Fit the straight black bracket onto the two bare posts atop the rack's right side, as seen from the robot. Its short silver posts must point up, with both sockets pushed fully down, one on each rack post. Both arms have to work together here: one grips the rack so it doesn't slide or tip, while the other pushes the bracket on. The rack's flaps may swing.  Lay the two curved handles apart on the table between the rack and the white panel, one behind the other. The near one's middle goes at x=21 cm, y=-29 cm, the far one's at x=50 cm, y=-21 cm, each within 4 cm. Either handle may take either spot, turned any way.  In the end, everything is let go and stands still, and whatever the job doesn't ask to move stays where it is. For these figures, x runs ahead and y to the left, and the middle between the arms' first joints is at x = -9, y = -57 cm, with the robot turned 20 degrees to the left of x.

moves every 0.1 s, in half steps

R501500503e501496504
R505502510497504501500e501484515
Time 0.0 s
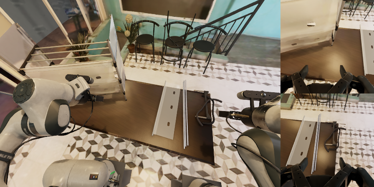C555 R600635306507589546599501484089e566584160 L428633338510588547598499481089e420583186

R512504521495508502500e501466532
R519506536492514504500e504442554
R530506555490520505500e507420583
R536512574488524504500e510402611
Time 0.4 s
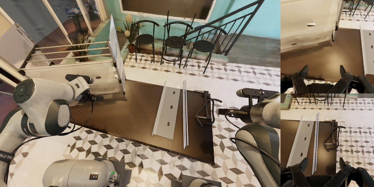C555 R602637309507590543598503478089e567579165 L428633338510588547598499481089e420583186

R542522591483528505500e512390640
R546536605481530506500e516386667
R550552617479532505500e522390692
R551570628478532507500e528402711
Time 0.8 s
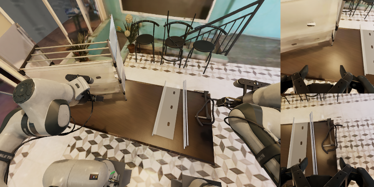C555 R607643321509593534594503465089e569566184 L428633338510588547598499481089e420583186

R548590635478534507500e533418726
R545608639478534509500e538440736
R539624637478534509500e543462740
R534638633480532510500e546486737
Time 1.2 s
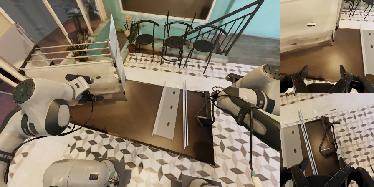C555 R613659337511597522587502450089e574557213 L428633338510588547598499481089e420583186

R528648624481532510500e548508727
R524654614483532511500e549528712
R517656601486530510500e549544693
R513648589488528511500e546552671
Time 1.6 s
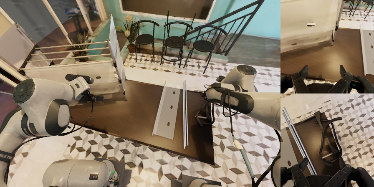C555 R615679348509599512580500440089e580558239 L428633338510588547598499481089e420583186

R508636575490524509500e540556645
R505614563493520508500e535554618
R503588552497518508500e528546588
R501556540500514506500e520534558
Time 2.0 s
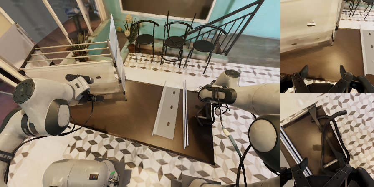C555 R616701355507600504573498432089e585566259 L428633338510588547598499481089e420583186

R500526530502510505500e512520532
R500504523503506503500
R500492519503506503500
R498490516503506503500
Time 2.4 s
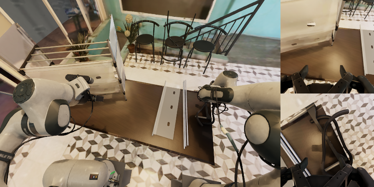C555 R616704357506600504572498431089e586568262 L428633338510588547598499481089e420583186

R497492514503504503500
R497494509
R497496509
R497496509
R497496509
R497496509
R497496509
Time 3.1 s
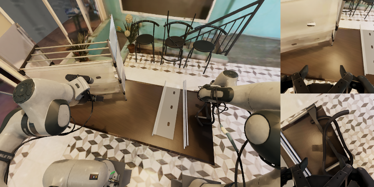C555 R616703358506600504572499430089e586568262 L428633338510588547598499481089e420583186

R497496508
R498496506
hold
hold
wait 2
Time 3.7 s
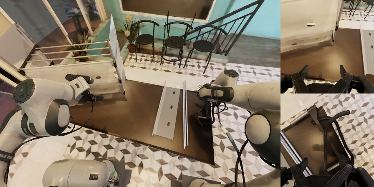C555 R616703359505600505571500430089e587569262 L428633338510588547598499481089e420583186

R499530497500500500460
R498554493500500500460
R498570493500500500460
R498558493500500500460
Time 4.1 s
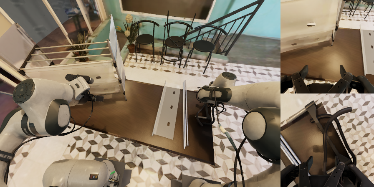C555 R616709358504600504571500430062e588570265 L428633338510588547598499481089e420583186

R500550494500500500470
R501540496501498498479
R501534498503498499489
R503530499
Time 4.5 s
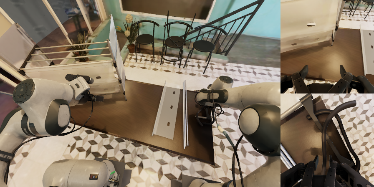C555 R615715358504600504571500430035e589573269 L428633338510588547598499481089e420583186

R503522499
R503518497
R503516499
R503518499
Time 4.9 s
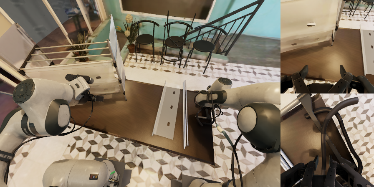C555 R616718358504600504571500430035e589575270 L428633338510588547598499481089e420583186

R503520499
R503522499
R503516499
R502508501
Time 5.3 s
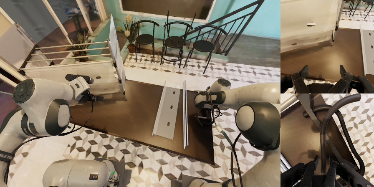C555 R615721357504600504571500430035e590576272 L428633338510588547598499481089e420583186

R504502501
hold
hold
hold
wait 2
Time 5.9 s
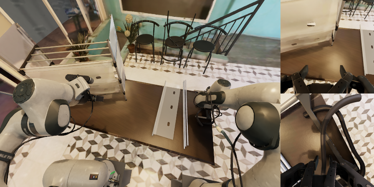C555 R615721358504600505571501430035e590576272 L428633338510588547598499481089e420583186

hold
hold
R501502496
R501502496498498499464
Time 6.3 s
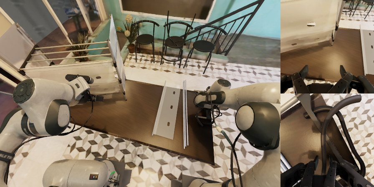C555 R616721358504600505571501430034e590576272 L428633338510588547598499481089e420583186

R501502496498498499464
R501502496498498499468
R501500496499498497478
R501500496499498497485
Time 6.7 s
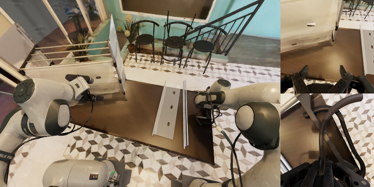C555 R616721358504600505571501430014e590576272 L428633338510588547598499481089e420583186

R501500496498500499486
R501500496498500499486
R501500496
R501500496
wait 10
R482462504500498500490
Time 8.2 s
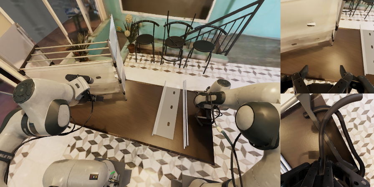C555 R616721358505600505572500430014e589576272 L428633338510588547598499481089e420583186

R463424508500496500490
R431404520501488498490
R405396528501480498490
R392420530501476498490
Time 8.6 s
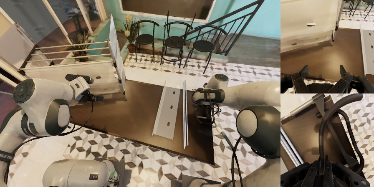C555 R610713360505600504575499434014e586572268 L428633338510588547598499481089e420583186

R390446529501472498490
R400470526499472497490
R405486528499472497490
R407492531499470497490
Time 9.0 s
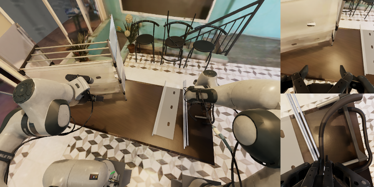C555 R592707364506600504585497448014e581570266 L428633338510588547598499481089e420583186

R408496533500468500490
R406500537498466499490
R406504539498462499490
R407504542498462499490
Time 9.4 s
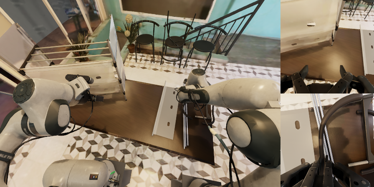C555 R579706367507600504592495462014e578571268 L428633338510588547598499481089e420583186

R404506543498462499490
R403506542498462499490
R404506543498462499490
R403506542498460499490
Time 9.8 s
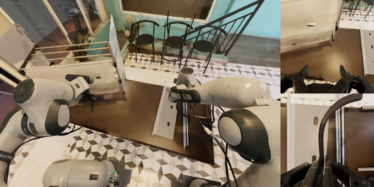C555 R565707371508600504597493478014e574574272 L428633338510588547598499481089e420583186

R402504544498460499490
R404504545499460502490
R402504544499460502490
R402506544497460501490
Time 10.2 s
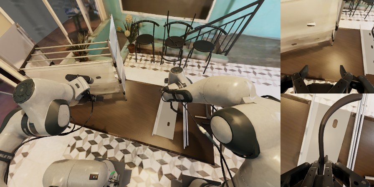C555 R553708375508600505600492494014e571577275 L428633338510588547598499481089e420583186

R403506542498462499490
R398506543498462499490
R396506544498460499490
R397506545497460501490
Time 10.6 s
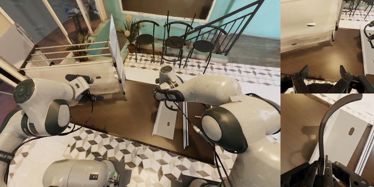C555 R538709380510599505598490515014e567582280 L428633338510588547598499481089e420583186

R397506545497460501490
R397506546497460501490
R399506545497462501490
R395508546497462501490
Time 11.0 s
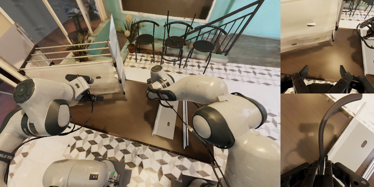C555 R525710384510599506594489532014e562588284 L428633338510588547598499481089e420583186

R395510546497462501490
R395510546497464501490
R395516546497468503490
R392520547499470504490
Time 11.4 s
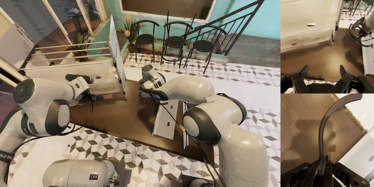C555 R511711388511599506588488547014e556595288 L428633338510588547598499481089e420583186

R395522546499472504490
R397532545499476504490
R406536543499480504490
R416538540499484504490
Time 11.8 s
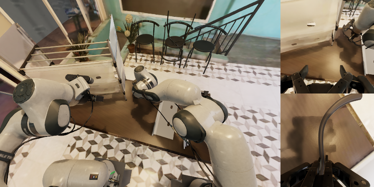C555 R498716392511599506582487555014e550606291 L428633338510588547598499481089e420583186

R432540536499488504490
R446536532501490504490
R458532528500492506490
R468526525500492506490
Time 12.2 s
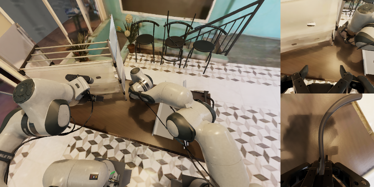C555 R492722394511599506581487558014e545615294 L428633338510588547598499481089e420583186

R476520521501494504490
R479516518501494504490
R480514514501494504490
R481514512501494504490
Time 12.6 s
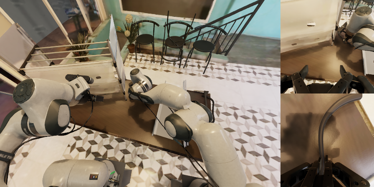C555 R491725395511599506580488558014e544619294 L428633338510588547598499481089e420583186

R483516511501496504490
R483510511501496504490
R486510510501496504490
R487510508501496504490
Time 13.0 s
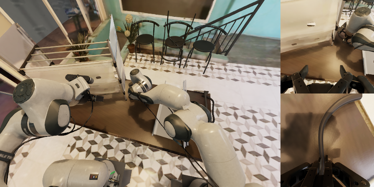C555 R491725395511599506580488558014e544620294 L428633338510588547598499481089e420583186

R487510508501496504490
R487510508501496504490
R487510508501496504490
R487510508501496504490
R487510508501496504490
R487510506501496504490
R487508506
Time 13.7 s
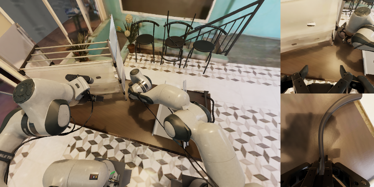C555 R490725396510599507580488558014e544621294 L428633338510588547598499481089e420583186

R490508505
R490508505
R490494505499496504522 L511480512507502498460
R490480505499496504522 L523462525512504496460
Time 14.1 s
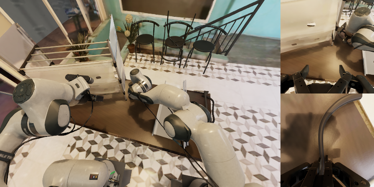C555 R490725396510599507580488559018e544620294 L428632338510587548598499481081e419583187

R502452501501498504522 L534444537517506495460
R512426496502500505513 L544432543520508492469
R534412487502502505500 L546434544520508492479
R557408476504506506500 L545440541517506493488
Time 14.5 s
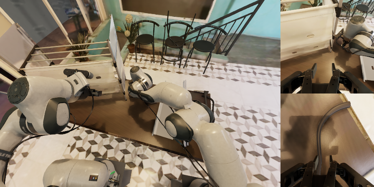C555 R492718398510599509580486558036e545616294 L432624343513582556597500478046e417583187

R566416468504508506500 L542448538515506493500
R576432459506510508500 L539452535513506494500
R581448450507514509500 L537452534513506492500
R585460445509516512500 L537452534513506492500
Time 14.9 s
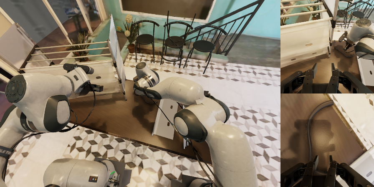C555 R504709397510599512583485554036e552602291 L435618347516578561597500476044e416581189

R565470447507512509500 L531462528509504493500
R570476446507514509500 L531462528510504495500
R572478447511514510500 L531458528511504493500
R582480448513516511500 L534452531513506494500
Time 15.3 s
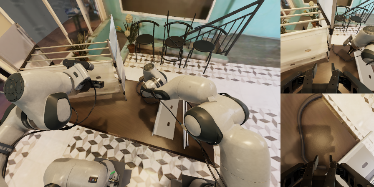C555 R515708393508599515586485549036e559593287 L438613351518574565597499474044e415580190

R569480454512514508500 L529460525511506493500
R573480454512516508500 L529460525511506493500
R576480452514516509500 L529456525513506494500
R582480453514518509500 L531450528515508493500
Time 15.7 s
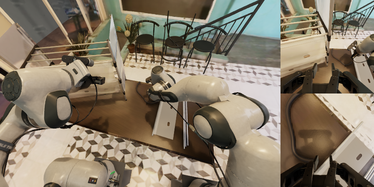C555 R527707390507598519589485542036e564585282 L441608353520570569596499473044e413579191

R568482456512514508500 L526458522513506494500
R572480457514514507500 L526458522513508494500
R575480456514516507500 L526454524513508494500
R582480454516518508500 L527450524515508493500
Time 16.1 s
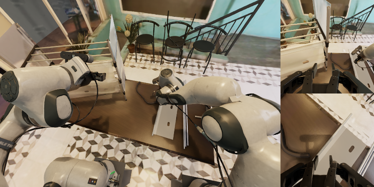C555 R538707387507597523592485535036e568580278 L443602356522565573596499471044e412578192

R565482459514514507500 L524458523513508494500
R570480459514514507500 L524458523513508494500
R571480459516516510500 L523454525513508494500
R580480458516516510500 L525450526515508493500
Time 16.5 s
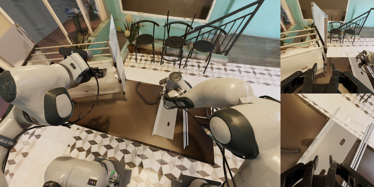C555 R550707384507596527595485528036e571576274 L446597358525560576595500469044e411578193

R566480462514514507500 L522458522513508494500
R567480460514514507500 L519460524513508494500
R567480460516516508500 L518460527513508494500
R576480459516516510500 L519458530515508493500
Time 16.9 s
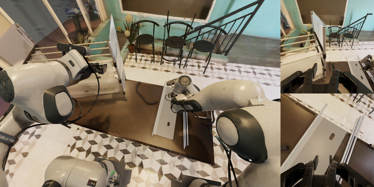C555 R562707380508594532597485521036e574573271 L447591361527554579595500467044e409576195

R562480462514514509500 L516464527511508493500
R566480462514514509500 L515468531510508495500
R568480462516514508500 L511470534510508495500
R575480461518516509500 L512468538513508494500
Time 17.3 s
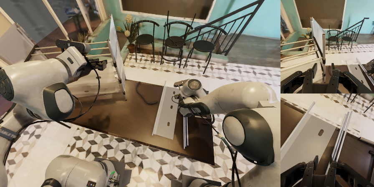C555 R574707377508593536598486514036e577572269 L448588364530550581594500465044e407575198

R559480464514514507500 L511474534510506495500
R560480462514514509500 L511476536510506495500
R563480465516516510500 L508476539510506495500
R573478462518516510500 L506474542510506495500
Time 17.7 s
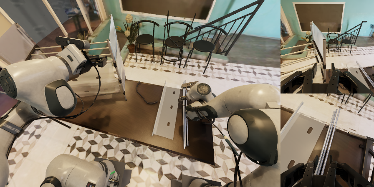C555 R584706374509591540599487507036e579571267 L449586368532546583593500464044e405573201

R559480465514514509500 L506478536508506496500
R561480466514514509500 L508482526505504498500
R563480467516514510500 L509484518505504498500
R571478466518516510500 L507486511
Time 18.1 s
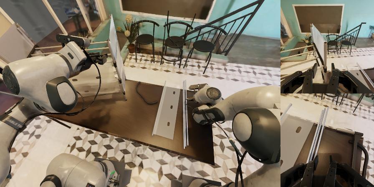C555 R598706371510589544599489499036e582570266 L449585372533544584593500463044e404571205

R556480467516514510500 L506486506
R560480468516514508500 L506488506
R562480469516514508500 L506488506
R566482468516514508500 L506488506
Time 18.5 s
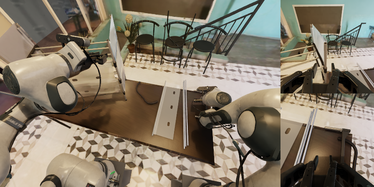C555 R610706367512587548599491491036e585570265 L449584372533544584593501463044e404570205

R554484472514512509500 L506488506
R549486475514512509500 L506488506
R541486479514510509500 L505490504
R531488483514510509500 L503494503
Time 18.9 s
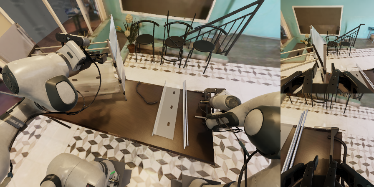C555 R620705364514585551599493485036e589570264 L449583372534542584592500462044e403570206

R524490487512508508500 L501498503
R517492489512506508500
R510492491510506508500
R507492492510506508500
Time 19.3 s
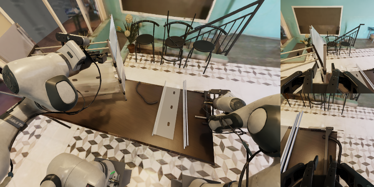C555 R625705362515584552598494482036e592571264 L449583372535542584592500462044e403570206

R505490493510504508500
R505490493511504506500
R506490494511504506500
R502490494509504505500
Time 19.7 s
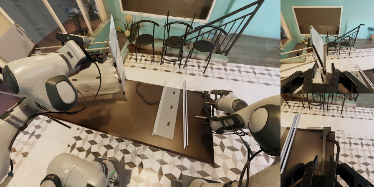C555 R627705362515583553598495481036e593571264 L449583372535542584592500462044e403570206

R498490495509504505500
R495490496509502505500
R494490498509502505500
R493490495507502505500
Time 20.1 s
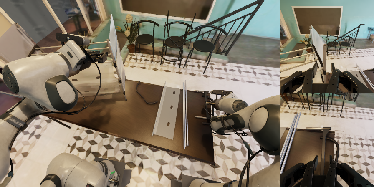C555 R628705362515583554598495481036e593571264 L449583372535542584592500462044e403570206

R493490495507502505500
R493490495507502505500
R493490495507502505500
R493490495507502505500
R493490495507502505500
R495490496507502505500
R495492496505502504500
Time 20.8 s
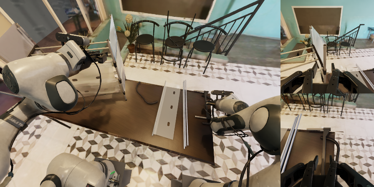C555 R627704361514582556598497480036e593571264 L449583372535542584592500462044e403570206

R496494499
R496494501
R496494501
R496494501
R494496500
R493496502
R493496502
R493494502
R495494502
R495494502
R495494502
R495494502
R495494502
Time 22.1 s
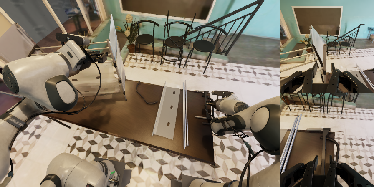C555 R627704361514582556598498479036e593571264 L449583372535542584592500462044e403570206

R495494502
R496496501
R498496499
R498496499
R498496499
R501524509 L505508515
